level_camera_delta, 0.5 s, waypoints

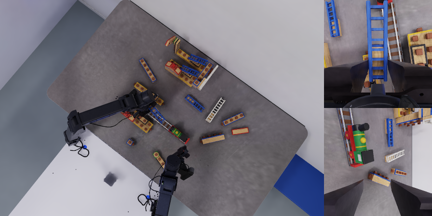R 93 1344 -34, 39 71 59, 52 -69 49, 46. L -65 1389 182, 39 92 -1, -71 30 -63, 31. Camera 1526, -1 99 13, 100 1 0

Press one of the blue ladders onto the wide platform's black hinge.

R540498425502509483499 L464508465487486522469
